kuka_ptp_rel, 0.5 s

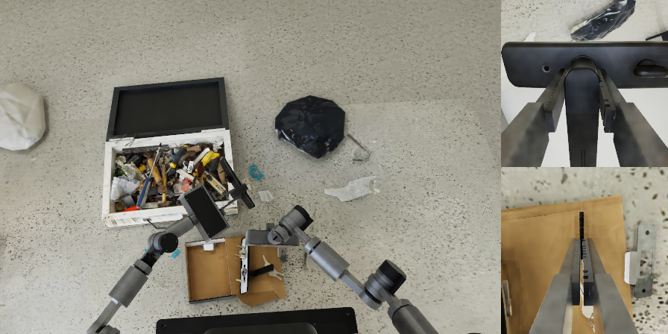R joints 141 -101 -141 -42 28 73 45, 438 -52 43, 22 10 -97, -6 -99 -11, 2. L joints -102 -91 125 -76 -57 22 -105, 563 40 191, 59 -75 -31, 80 49 34, 22. Camera 15 8 1428, 46 -1 -89, -5 -100 -1

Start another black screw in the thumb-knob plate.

R: GRIP(0.0)
L: PTP_REL {A1 0.04, A2 0.05, A3 -0.04, A4 -0.01, A5 -0.47, A6 -0.14, A7 -2.28}
L: GRIP(0.0)
